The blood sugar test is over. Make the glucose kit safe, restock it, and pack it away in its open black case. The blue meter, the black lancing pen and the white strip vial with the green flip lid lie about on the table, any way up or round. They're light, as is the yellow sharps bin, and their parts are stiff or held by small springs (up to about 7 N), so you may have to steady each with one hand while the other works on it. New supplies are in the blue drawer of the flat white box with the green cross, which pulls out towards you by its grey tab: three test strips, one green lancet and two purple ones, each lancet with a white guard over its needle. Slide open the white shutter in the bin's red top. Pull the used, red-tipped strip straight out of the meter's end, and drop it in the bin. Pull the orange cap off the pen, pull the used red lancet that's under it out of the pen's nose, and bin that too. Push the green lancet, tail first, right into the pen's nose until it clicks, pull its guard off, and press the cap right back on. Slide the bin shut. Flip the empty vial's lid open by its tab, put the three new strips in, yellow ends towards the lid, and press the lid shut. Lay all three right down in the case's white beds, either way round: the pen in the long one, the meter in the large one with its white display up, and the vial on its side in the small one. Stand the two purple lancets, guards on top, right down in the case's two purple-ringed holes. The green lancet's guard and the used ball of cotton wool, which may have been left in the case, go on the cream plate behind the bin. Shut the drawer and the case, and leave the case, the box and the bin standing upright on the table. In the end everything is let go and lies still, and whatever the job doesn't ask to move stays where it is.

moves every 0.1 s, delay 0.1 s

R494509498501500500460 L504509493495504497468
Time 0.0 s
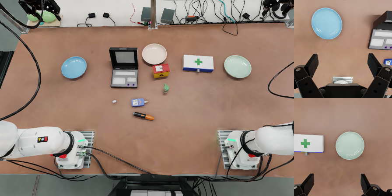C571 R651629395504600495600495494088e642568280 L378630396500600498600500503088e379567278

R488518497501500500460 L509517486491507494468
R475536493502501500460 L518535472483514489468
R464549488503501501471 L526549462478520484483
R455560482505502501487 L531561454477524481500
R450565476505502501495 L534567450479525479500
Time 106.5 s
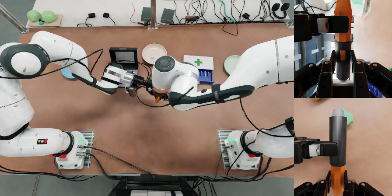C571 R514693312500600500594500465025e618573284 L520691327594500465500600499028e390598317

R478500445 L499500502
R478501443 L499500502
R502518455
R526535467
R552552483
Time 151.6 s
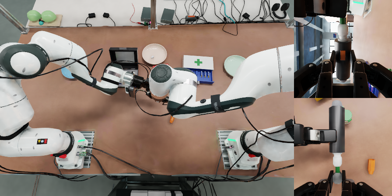C571 R513692309503600507594500465020e616571278 L520691327594500467498600495028e390597317

hold
R499500498
R498500496
R498500494
R497500492
R497500491
R496499489
R495499485 L500499502
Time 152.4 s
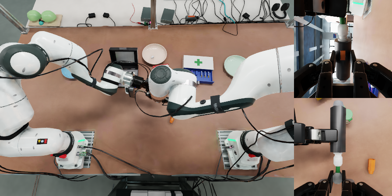C571 R513692308503600507594500466020e616571278 L520691327594500466498600495028e390597317

R494499482 L500499502
R492499477
R491499473
R493499474 L502499499
R494499477 L502499499
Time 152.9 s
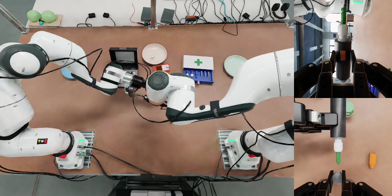C571 R509691300502600507594500466020e615571277 L519691327594500467499600495028e390597317

R497500485 L502499499
R499500492 L502499499
R501501496 L502499499
R501501497
R501501497
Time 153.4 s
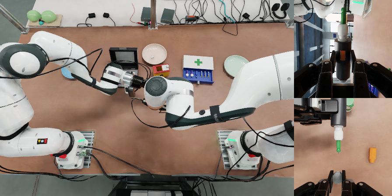C571 R508691298502600507594500466020e614571276 L519691327594500467499600495028e390597317

R501501497
R501501497
R501501497
R501501499
R501501500
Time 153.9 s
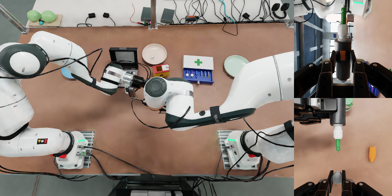C571 R508691297503600507594500465020e614571276 L520691327594500467499600495028e390597317

R502502501
R501502501
hold
hold
hold
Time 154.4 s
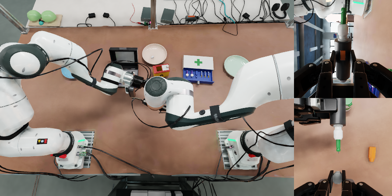C571 R509691297503600507594500465020e614571277 L520691327594500466499600495028e390597317

hold
hold
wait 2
R510494497
R519488493
R532471497501498501490
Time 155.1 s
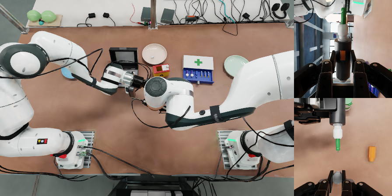C571 R509691296503600506594499465020e616570273 L520691327594500466499600495028e390598317

R544455503502497501490
R538440528505494501490
R530432550509493501490
R518431563510491501490
R508433566507490502490
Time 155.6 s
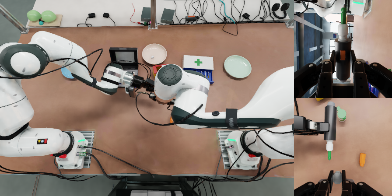C571 R519672310502599513596502472020e622565260 L520691327594500466499600495028e390598317

R500440571504489502490
R497446575503488502490
R495460582504487501490
R493472585504486501490
R490492587503485501490
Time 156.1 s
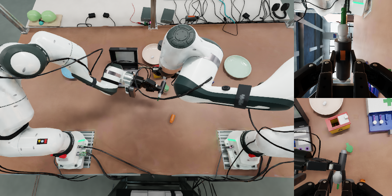C571 R521655339499597524599504486020e623566265 L520691327594500466499600495028e390598317

R489507588502485501490
R487523586502485501490
R485534584502485501490
R484545579503486501490
R484552575503487501490
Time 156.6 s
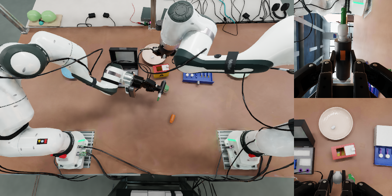C571 R521665371496595530600504501020e622575287 L520691327594500466499600495028e390598317

R484559569503487500490
R484562565504488499490
R485566562504488499490
R485568560504489499490
R486570558504489499490
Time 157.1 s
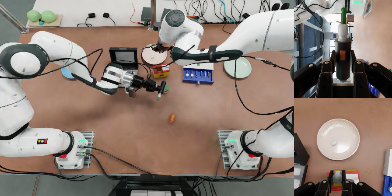C571 R520690394493594534599503513020e618590307 L520691327594500466499600495028e390598317

R487572558505490499490
R487571556505490499490
R487571554505491498490
R488564543504492498490
R488558534504494499490
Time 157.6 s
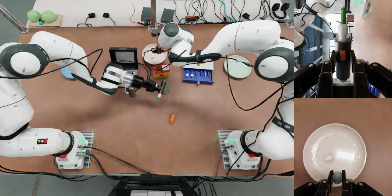C571 R519717411491592537598502521020e613609319 L520691327594500466499600495028e390598317

R488547522503495499490
R490539514503496499490
R491528510503496498490
R492521508503496498490
R493511507503497498490
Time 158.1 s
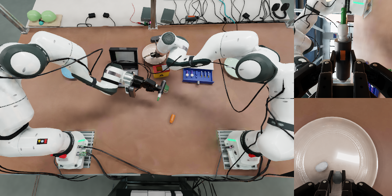C571 R517731414490592537597502522020e609621323 L520691327594500466499600495028e390598317

R494505506502497499490
R495501506502497499490
R496499506502497499490
R496499505502497498490
R496500504502497498490
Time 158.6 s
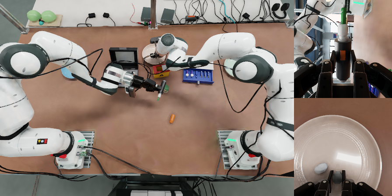C571 R517732415490592538597501523020e608623323 L520691327594500466499600495028e390598317

R496501503502498499490
R497501502
R498501501
hold
hold
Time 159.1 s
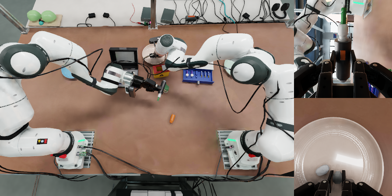C571 R516732415490591540597500524020e607623322 L520691327594500466499600495028e390598317

hold
hold
hold
hold
R500500499499500500514
R500500499499500500511
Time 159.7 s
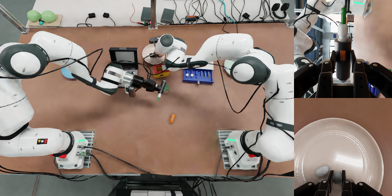C571 R516732416490591540597500525023e607624322 L520691327594500466499600495028e390598317

R500500499499500500511
hold
hold
hold
hold
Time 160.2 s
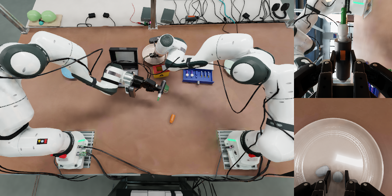C571 R516732416490591540597500525030e607624322 L520691327594500466499600495028e390598317

hold
hold
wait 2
R501488499
R501476499
R512459493499501500517
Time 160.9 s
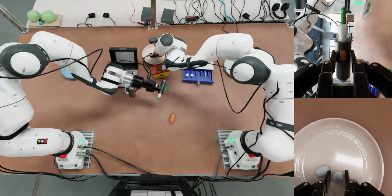C571 R515730416489591539597501524031e609620322 L520691327594500466499600495028e390598317

R526445486499502499517
R551448472497504499516
R574458457495505499500
R591469445494507498500
R598477437493508499500
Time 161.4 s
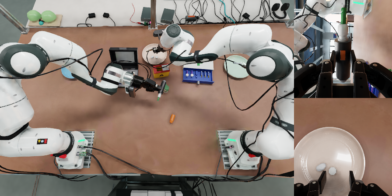C571 R530715411489593535598504520048e619605318 L520691327594500466499600495028e390598317

R598480431493510500500
R595481426493511500500
R590482421493512499500
R586482418494512499500
R578485412494513499500
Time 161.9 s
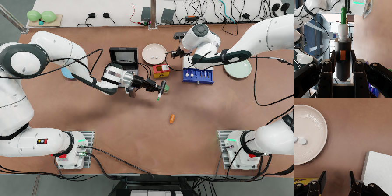C571 R558709390490596526599508509048e634583304 L520691327594500466499600495028e390598317

R573487407494513498500
R561492402494513497500
R552495399494513496500
R537500399495514495500
R528504401497514493500
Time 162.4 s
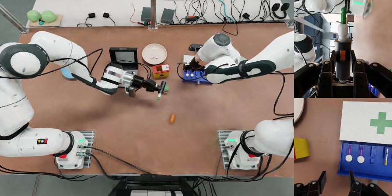C571 R569708355489599511599512493048e634569281 L520691327594500466499600495028e390598317

R516509408499514492500
R506511414500513492500
R494513422501512492500
R484514428501513493500
R474516432500514495500
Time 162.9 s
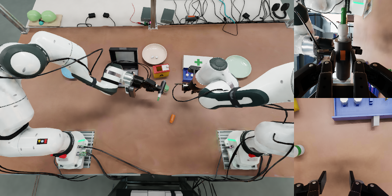C571 R562713323494600505598506483048e626565264 L520691327594500466499600495028e390598317

R468519435499514496500
R466520441499512496500
R462524442497512498500e505515571
R460523446494511500500e499518572
R462523450492510500500
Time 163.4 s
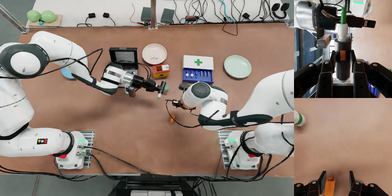C571 R547718300499600506596503472048e624567269 L520691327594500466499600495028e390598317

R474520465493508499500
R484515480497506499500
R494510493500504499500
R501506501502504498500
R505504505503503498500
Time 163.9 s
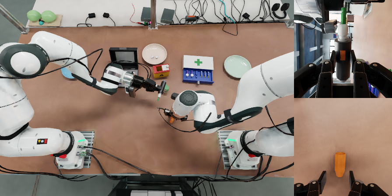C571 R539722288498600496594500467048e621572283 L520691327594500466499600495028e390598317

R506504506504503498500
R506504506504503499500
R507504505504503499500
R506503504503502499500
R505502502
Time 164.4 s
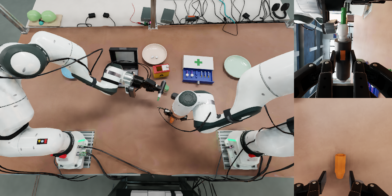C571 R539723290499600499594500466048e621572283 L520691327594500466499600495028e390598317

R504501501
R503501500
R503501500
R502500500
hold
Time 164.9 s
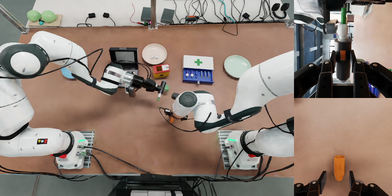C571 R540723290500600500594500465048e620572283 L520691327594500466499600495028e390598317

hold
hold
R500508500501501500500
R499516500501502500500
R498525499
R496531496498502501500
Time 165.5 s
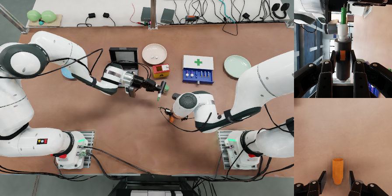C571 R541726291501600503593500464048e619573284 L520691327594500466499600495028e390598317

R494530494496501501500
R492526495496501501500
R491518497496501501500
R490511498497501501500
R491506499
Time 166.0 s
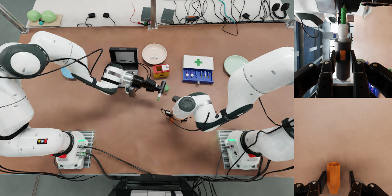C571 R542734290501600501593499463048e615577289 L520691327594500466499600495028e390598317

R491503499
R493503499
R493503499
R494503499
R496503499
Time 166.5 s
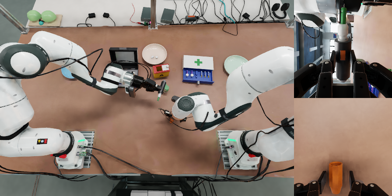C571 R540734290500600501593500463048e614578290 L520691327594500466499600495028e390598317

R498502499
R499501500
hold
hold
hold
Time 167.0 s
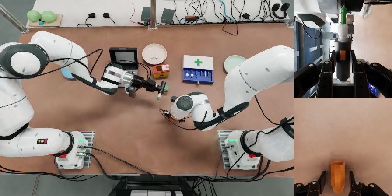C571 R539734290500600500593500462048e614579292 L520691327594500466499600495028e390598317

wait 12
R501499501500499500460
R501499501500499500460
R501499501500499500460
R501499500500499500470
R501499500500500500475
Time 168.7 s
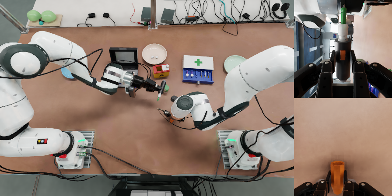C571 R540734290500600500593500463025e614579292 L520691327594500466499600495028e390598317

R501499499500500500475
R501499499500500500475
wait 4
R502490499
R501479499
R493461500
R487447502
